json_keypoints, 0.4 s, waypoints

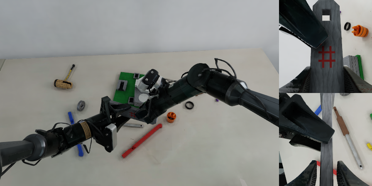R 280 7 195, 3 68 -73, 82 -43 -37, 28. L 289 55 179, 51 -82 -27, -37 8 -92, 40. Camera -2 27 714, 56 -3 -83, -5 -100 0
{"right": {"points": [276.9, -75.2, 283.2, 260.3, 16.9, 204.2, 300.0, -3.8, 186.5]}, "left": {"points": [227.5, 153.0, 211.2, 277.4, 57.4, 150.6, 299.9, 52.8, 206.4]}}

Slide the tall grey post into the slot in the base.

{"right": {"points": [276.6, -74.8, 283.0, 269.5, 12.0, 199.6, 289.2, 2.1, 191.0]}, "left": {"points": [227.5, 153.6, 210.4, 280.0, 57.6, 155.6, 297.8, 54.0, 199.7]}}
